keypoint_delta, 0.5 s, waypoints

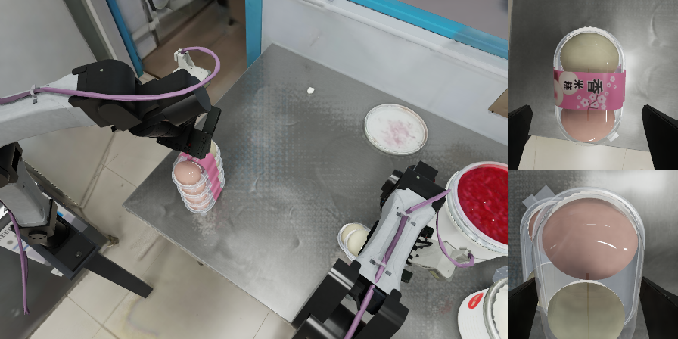R 277 714 191, 27 92 -28, -62 -6 -78, 77. L -138 564 393, 25 79 56, 91 1 -42, 87. Camera 823, 0 87 49, 100 0 0

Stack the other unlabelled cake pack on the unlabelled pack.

R504496533509492487503502507 L500499501504500497496500501
